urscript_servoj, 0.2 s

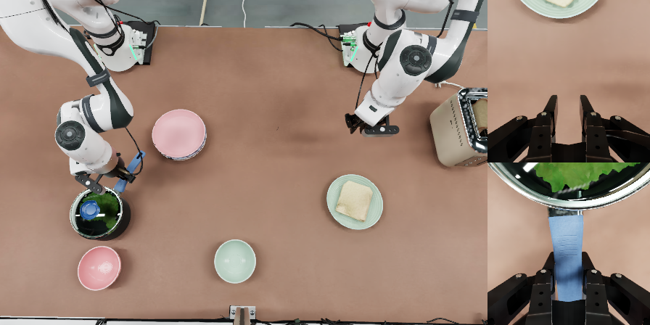R joints 4 21 8 -124 -5 145 47, 551 -400 79, 0 0 -100, -51 -86 0, 28. L joints -16 -10 -5 -149 -1 139 -21, 405 383 176, 0 0 -100, 2 -100 0, 28. Camera 834 9 1055, -33 0 -94, -1 100 0
servoj([0.0723, 0.3667, 0.1482, -2.1677, -0.0860, 2.5292, 0.8189]) # right
rq_move(172) # right
servoj([-0.2816, -0.1787, -0.0831, -2.5945, -0.0134, 2.4177, -0.3688]) # left
rq_move(173) # left

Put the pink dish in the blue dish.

rq_move(255) # right
rq_move(174) # left
